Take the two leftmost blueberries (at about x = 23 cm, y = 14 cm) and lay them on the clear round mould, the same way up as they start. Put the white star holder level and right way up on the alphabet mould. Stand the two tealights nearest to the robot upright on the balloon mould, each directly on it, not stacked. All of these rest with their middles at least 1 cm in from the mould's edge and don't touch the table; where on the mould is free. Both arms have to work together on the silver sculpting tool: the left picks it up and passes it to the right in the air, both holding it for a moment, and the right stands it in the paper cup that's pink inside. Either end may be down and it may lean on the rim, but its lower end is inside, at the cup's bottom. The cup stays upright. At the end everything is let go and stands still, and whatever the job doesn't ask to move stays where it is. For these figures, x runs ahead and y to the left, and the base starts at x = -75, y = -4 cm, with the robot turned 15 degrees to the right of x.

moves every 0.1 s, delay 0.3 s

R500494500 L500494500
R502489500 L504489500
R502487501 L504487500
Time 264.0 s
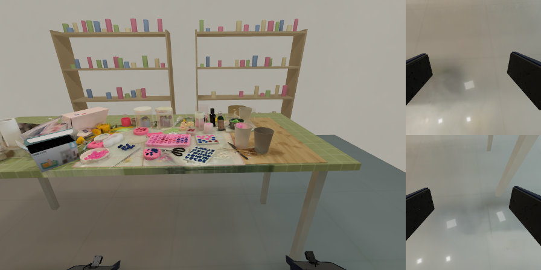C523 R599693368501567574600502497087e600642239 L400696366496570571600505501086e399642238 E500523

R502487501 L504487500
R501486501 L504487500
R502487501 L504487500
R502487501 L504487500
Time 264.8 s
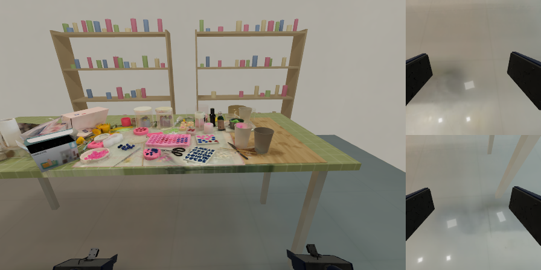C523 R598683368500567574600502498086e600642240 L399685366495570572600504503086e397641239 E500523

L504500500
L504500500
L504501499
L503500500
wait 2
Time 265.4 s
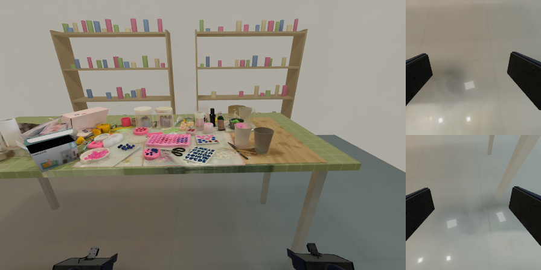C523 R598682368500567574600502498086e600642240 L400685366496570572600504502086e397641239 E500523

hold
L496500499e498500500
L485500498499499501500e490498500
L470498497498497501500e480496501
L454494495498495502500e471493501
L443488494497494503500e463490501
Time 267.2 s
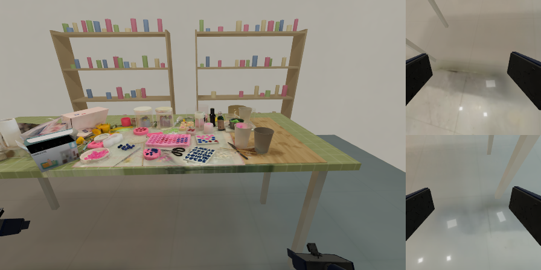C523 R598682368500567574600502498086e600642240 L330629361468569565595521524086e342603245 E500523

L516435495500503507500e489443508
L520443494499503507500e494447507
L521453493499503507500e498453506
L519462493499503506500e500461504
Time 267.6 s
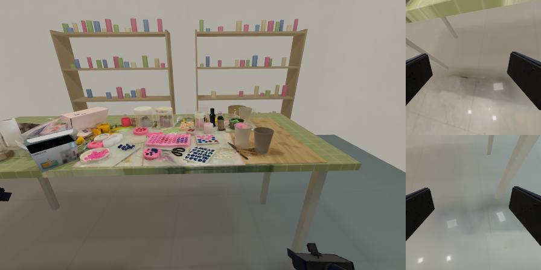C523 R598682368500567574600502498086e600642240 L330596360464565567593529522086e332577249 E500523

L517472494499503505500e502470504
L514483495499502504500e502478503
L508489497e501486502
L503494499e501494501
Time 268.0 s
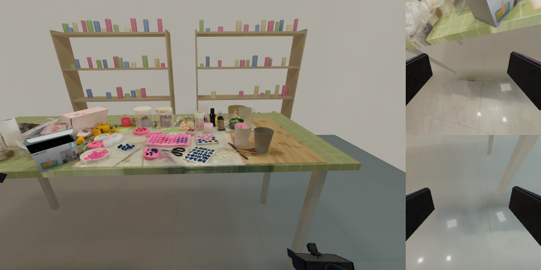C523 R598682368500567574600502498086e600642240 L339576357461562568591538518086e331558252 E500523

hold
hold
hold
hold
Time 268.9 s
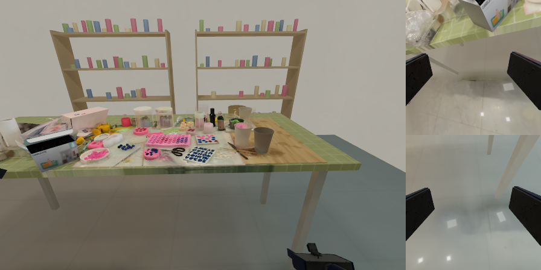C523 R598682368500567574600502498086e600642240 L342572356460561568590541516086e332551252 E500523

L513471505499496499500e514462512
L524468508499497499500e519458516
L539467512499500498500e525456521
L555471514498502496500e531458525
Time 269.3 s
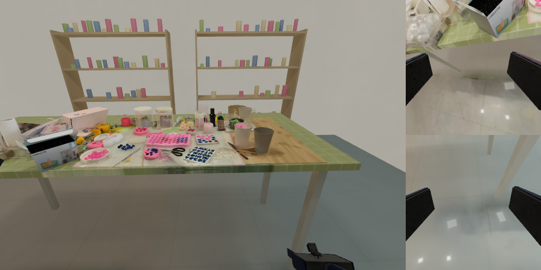C523 R598682368500567574600502498086e600642240 L343563357456562565589541521086e335539255 E500523

L572476514497504495500e538459530
L589485512496507494500e543464533
L602494507494510493500e547470535
L610504499491512492500e551476536
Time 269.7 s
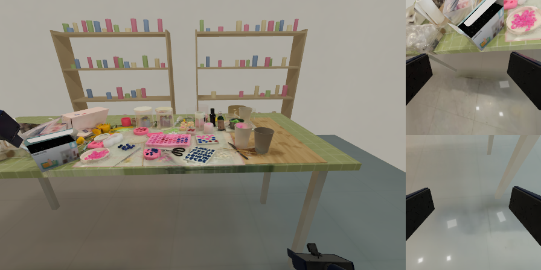C523 R598682368500567574600502498086e600642240 L362549362459566563591537521086e347522265 E500523

L614514489488513491500e553483535
L617523478485514491500e555490535
L611527467484514491500e554495532
L601528459483514492500e549501527
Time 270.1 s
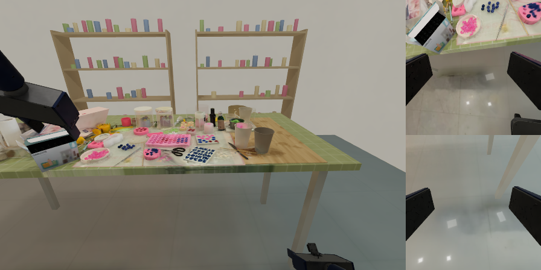C523 R598682368500567574600502498086e600642240 L406547363477576561596527503086e367510279 E500523

L589527453483513493500e545504523
L575525451484511495500e540506519
L557520456486510496500e533507514
L541514466489507497500e523506510
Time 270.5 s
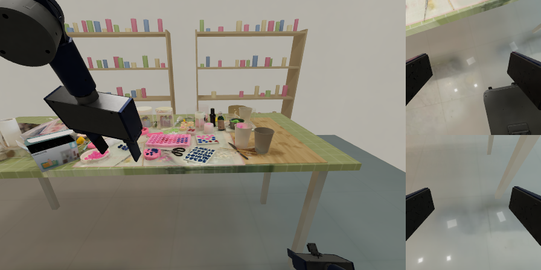C523 R598682368500567574600502498086e600642240 L452558348499590543597512479086e388508292 E500523

L523508480494504498500e514504506
L507503493e504502502
L501500499
L501500500
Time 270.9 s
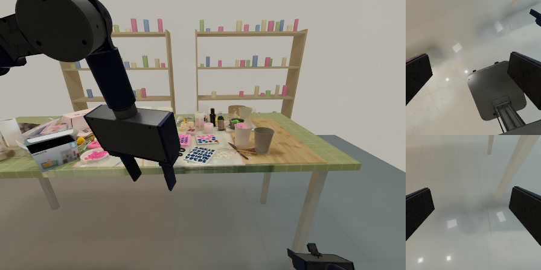C523 R598682368500567574600502498086e600642240 L474566332508596526594501466086e400510297 E500523

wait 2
R494497504500499501500e500500503
R479488513502497504500e501499512
R459475525503494509500e502498523
R441463533504490512500e503495535
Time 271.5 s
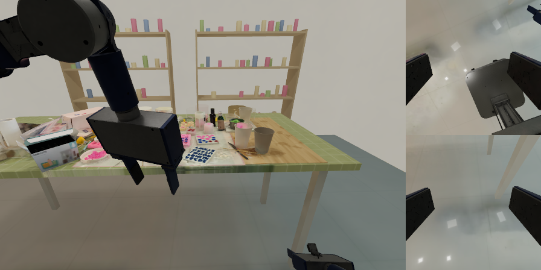C523 R598682369500567574600502498086e600642241 L475566331509597524594500465086e401510298 E500523

R426451537505487513500e505491544
R416441534504484514500e506486551
R411433526503482513500e507480557
R413431515502481511500e508475557
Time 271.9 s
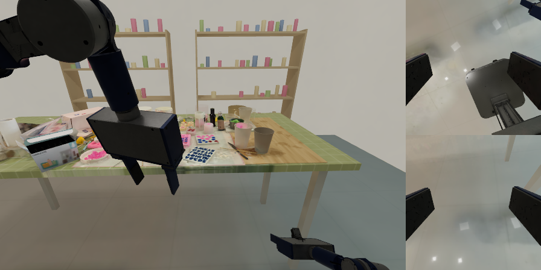C523 R578670380482563576598516509086e601640252 L475566331509597524594500465086e401510298 E500523

R416430505501479508500e508468558
R427435495500480504500e508462555
R439443486499481501500e509458550
R450449482498483499500e509455546
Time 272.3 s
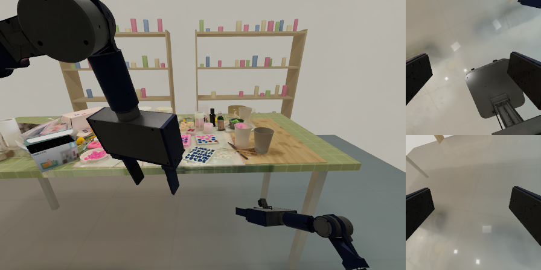C523 R540642388451554568587533536086e604631276 L475566331509597524594500465086e401510298 E500523

R462461479497485496500e509454540
R475469479497488494500e508455532
R485477482497491494500e507460525
R492483486497493495500e506466518
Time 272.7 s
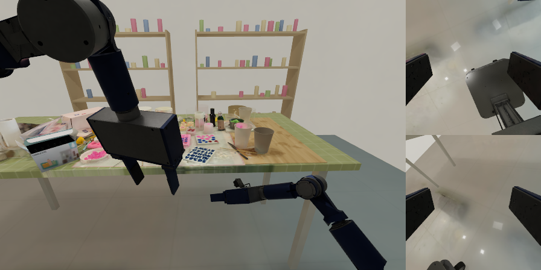C523 R516621382435555552575536555086e607616295 L475566331509597524594500465086e401510298 E500523

R496488490498495495500e505474513
R499494495499498497500e503485507
R500498498e501495502
hold
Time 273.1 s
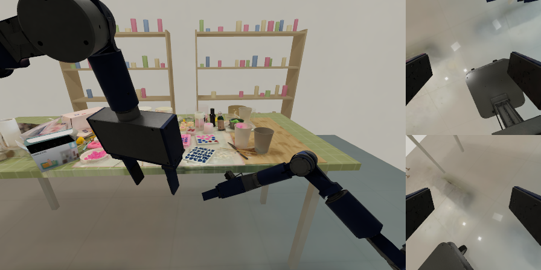C523 R508611374433563539569533565086e610598306 L475566331509597524594500465086e401510298 E500523

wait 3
R500499499e500497501
R500496496499499498500e501488505
R500492492498497495500e502477509
R502487489498496493500e504465511
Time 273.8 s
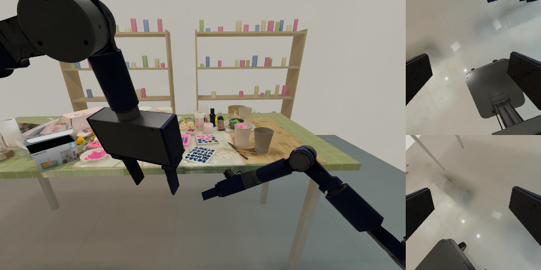C523 R508610373434565538569532566086e611593308 L475566331509597524594500465086e401510298 E500523

R507485488497497491500e506456511
R515483488496499489500e508447510
R523480489496501487500e509441506
R531475493497504486500e509436501
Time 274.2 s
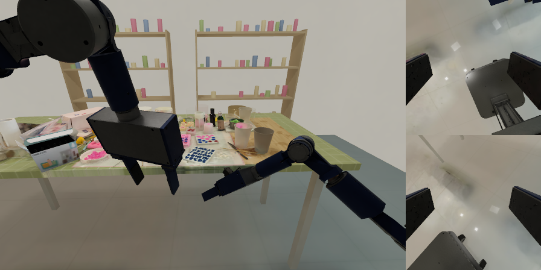C523 R509607370437570533568529567086e612586311 L475566331509597524594500465086e401510298 E500523

R540473495497507486500e510433495
R547468496497509486500e511432488
R550464497497512487500e509435483
R552460497499514489500e509439477
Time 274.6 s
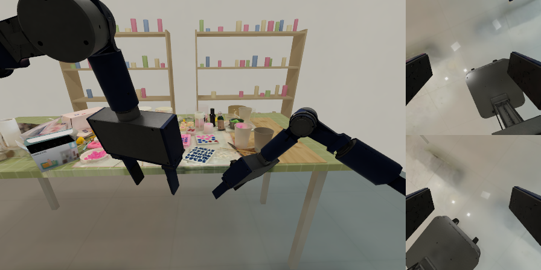C523 R520598365455584529575519563086e616558313 L475566331509597524594500465086e401510298 E500523

R551459496499515491500e510445473
R547460495500515493500e508453472
R541462494501514495500e508460472
R535467493501512497500e506468475
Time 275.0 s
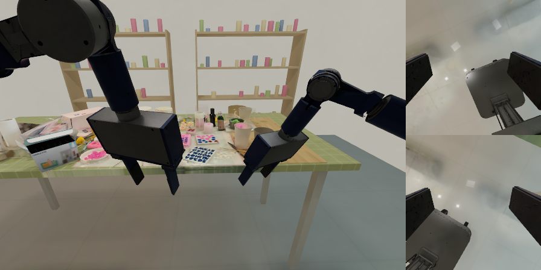C523 R542584363477592532588506547086e620532306 L475566331509597524594500465086e401510298 E500523

R525475494500509499500e505479481
R515484497500505499500e502487488
R506494499e501495495
hold
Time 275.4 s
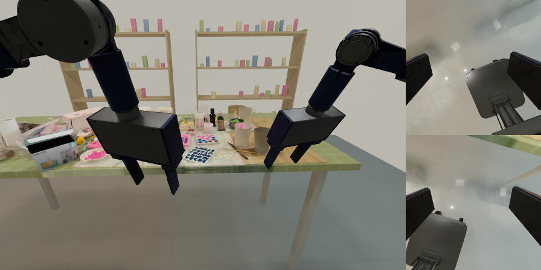C523 R559569361489593535596500530086e623516295 L475566331509597524594500465086e401510298 E500523

hold
hold
hold
B505501501
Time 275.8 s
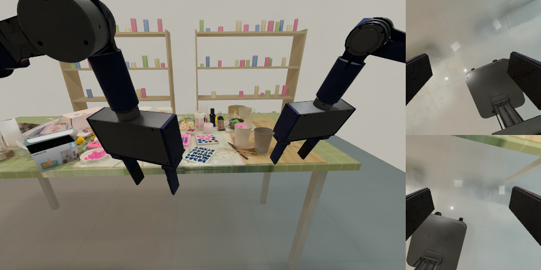C523 R561566360491593536596499526086e624514293 L475566331509597524594500465086e401510298 E500523

B510502503
B514504504
B517505504
B518505504
B518505504
B518505504
B518505504
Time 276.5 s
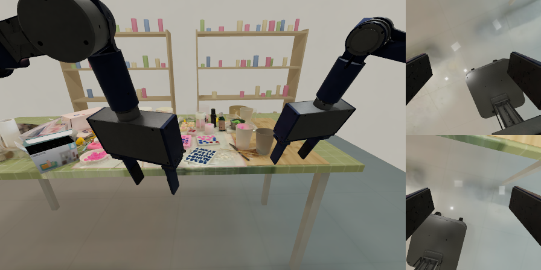C523 R560566361491593536597499526086e622513293 L473565332509597524594500465086e400510299 E500523

B518506504
B518506505
B518506505
B518505505
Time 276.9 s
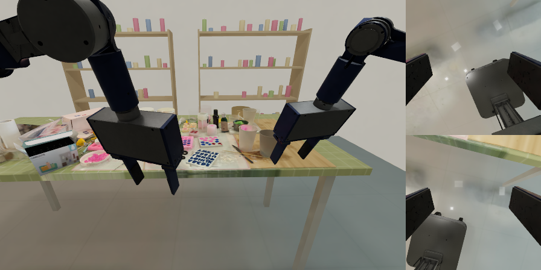C523 R564570362491593536596499526086e626517294 L477570332509597524594500465086e403514299 E500523

B518505504
B518505504
B518505504
B518506504
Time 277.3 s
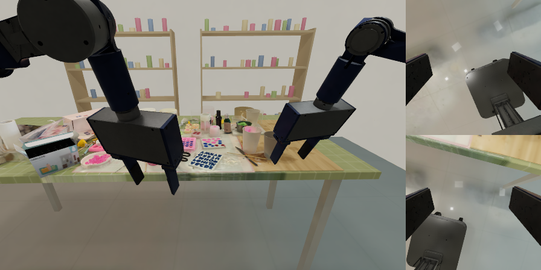C524 R561567362491593536596499526086e623514294 L474567332509597524594500465086e401511299 E500523

B518506505
B518506505
B518505505
B518505504
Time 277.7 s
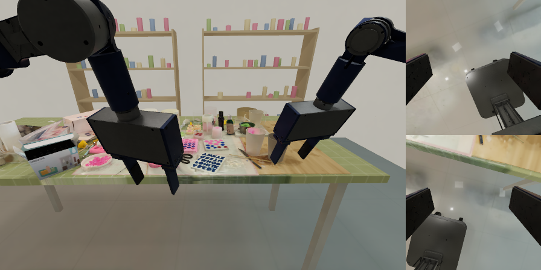C523 R559564361491593536596499526086e621511294 L472564332509597524594500465086e399508299 E500523

B518505504
B518505504
B518505504
B518505505
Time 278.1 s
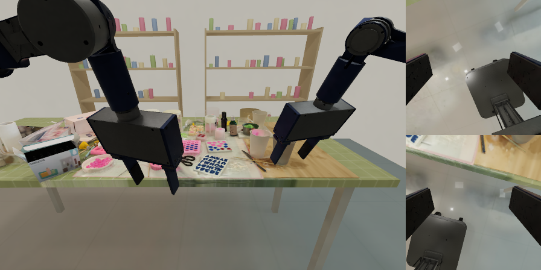C523 R560564363491593536596499527086e623511295 L474564333509597524594500465086e400508300 E500523

B518506505
B518506504
B518506504
B518505504
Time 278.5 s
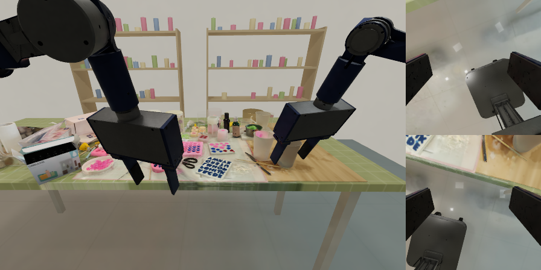C523 R560566361492593536597499525086e622514293 L473566332509597524593500464086e399511300 E500523

B518505505
B518505505
B518505505
B518506505
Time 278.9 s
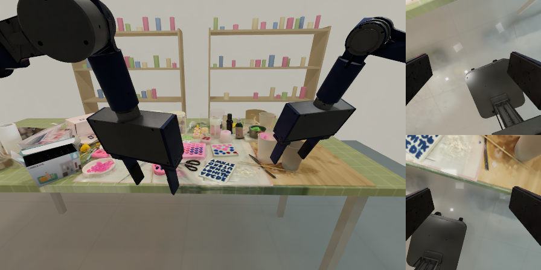C523 R563565362491593536597499526086e624512294 L476565333509597524593500464086e402509300 E500523

B518506504
B518506504
B518505504
B518505504
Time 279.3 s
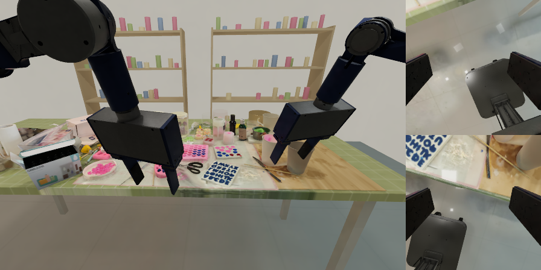C523 R562567358491593536596499527086e625515291 L476567328509597524594500466086e403511294 E500523

B518505505
B518505505
B518505504
B518505504
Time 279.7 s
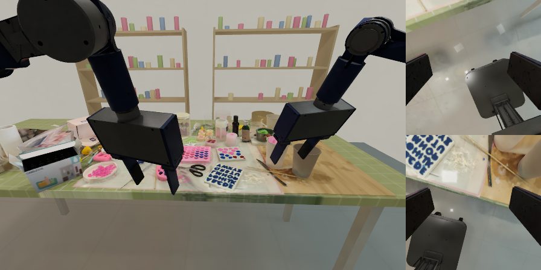C523 R560564366491593536597499526086e622512298 L473564336509597524594500465086e399509304 E500523

B517506504
B517506505
B518506505
B518505505
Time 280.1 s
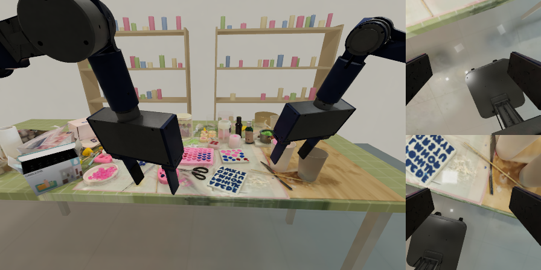C522 R561566362491593536597499526086e623513295 L474566333509597524594500465086e401510300 E500523

B518505504
B518505504
B518505504
B518505505
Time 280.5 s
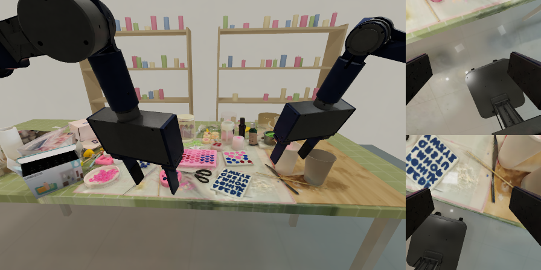C523 R561563365491593536596499526086e623510297 L474563335509597524594500465086e401507303 E500523

B518505505
B518506504
B518506504
B518506504
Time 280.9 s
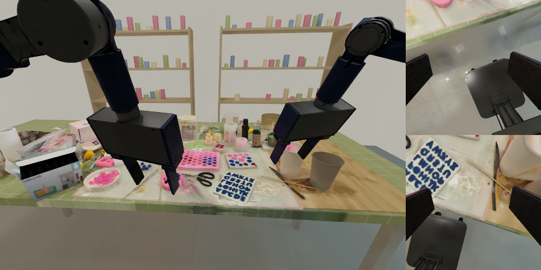C523 R562565363491593536596499527086e624513296 L475565333509597524594500465086e402509300 E500523

B518505505
B518505505
B518505505
B518505504
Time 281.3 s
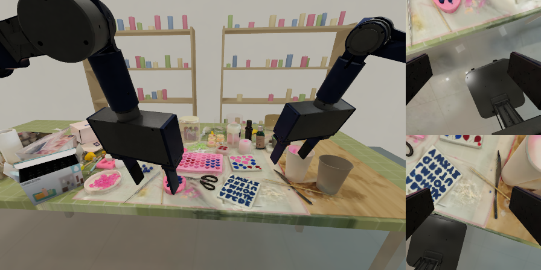C523 R560563360491593536596499527086e622510293 L473562331509597524594500465086e400507297 E500523

B518505504
B518505504
B518506504
B518506505
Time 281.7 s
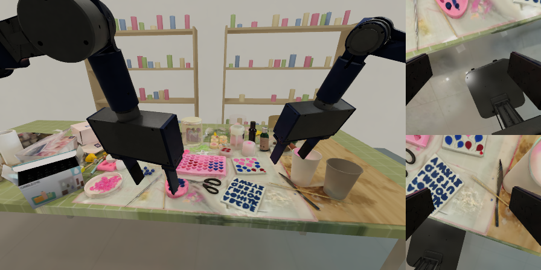C523 R559569362491593536596499527086e622516294 L473569332509597524594500465086e399513299 E500523

B518506505
B518505505
B518505504
B518505504
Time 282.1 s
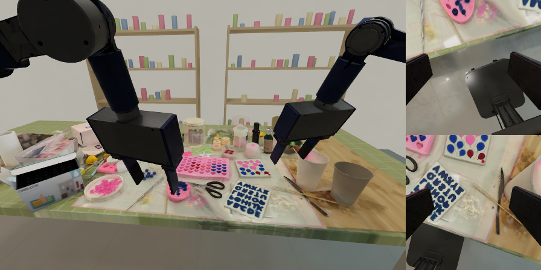C523 R559567359492593536597499525086e621515290 L472567330509597524593500464086e399511298 E500523

B518505504
B518505504
B518505505
B518506505
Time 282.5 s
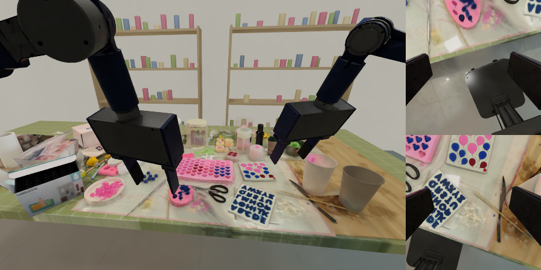C522 R560565361491593536597499526086e622512294 L473565332509597524594500465086e400509299 E500523

B518506505
B518506504
B518505504
B518505504
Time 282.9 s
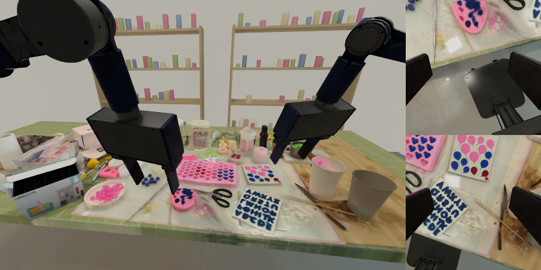C523 R561564359491593536596499526086e624511291 L475563329509597524594500465086e401508296 E500523

B518505505
B518505505
B518505504
B518505504
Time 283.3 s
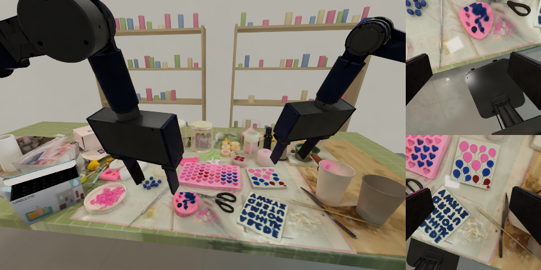C523 R558568363491593536596499526086e620515296 L471568333509597524594500465086e398512300 E500523

B518505504
B518506504
B518506505
B518506505
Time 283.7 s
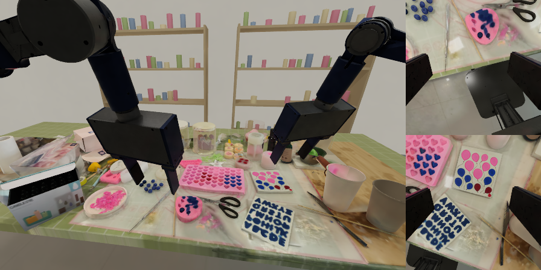C523 R560567361491593536597499526086e622514293 L473567332509597524594500465086e400511299 E500523

B518505505
B518505505
B518505504
B518505504
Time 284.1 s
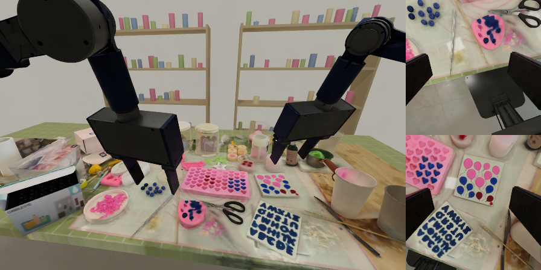C522 R562563363491593536596499527086e624511295 L475563333509597524594500465086e402507299 E500523

B518505504
B518505504
B518505504
B518505505
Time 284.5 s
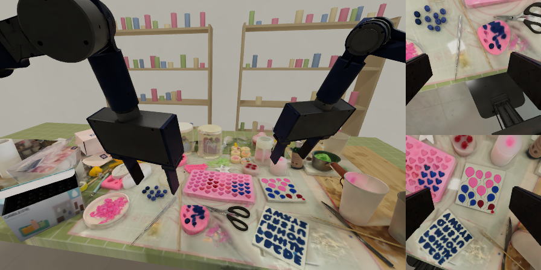C522 R561563361491593536596499526086e623510294 L474563331509597524594500465086e401507298 E500523

B518506505
B518506505
B518506504
B518505504
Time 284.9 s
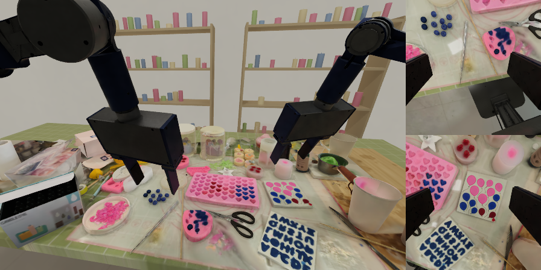C522 R562565364491593536597499526086e624512296 L476565334509597524594500465086e402509301 E500523

B518505504
B518505504
B518505505
B518505505
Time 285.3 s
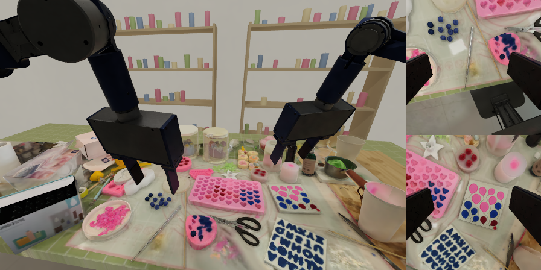C522 R561563361491593536597499526086e623510294 L474563332509597524594500465086e400507299 E500523

B518505505
B518505505
B518505504
B518505504
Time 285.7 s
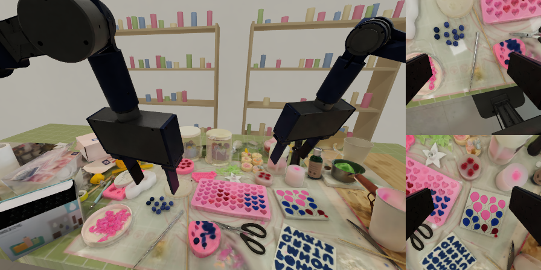C523 R563562361491593536597499526086e625509294 L476562332509597524594500465086e403506299 E500523

B518506504
B518506504
B518506504
B518505505
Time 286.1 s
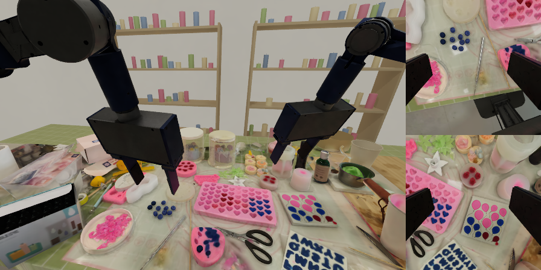C523 R560568361491593536596499526086e622515294 L473567331509597524594500465086e400512298 E500523

B518505505
B518505505
B518505504
B518505504
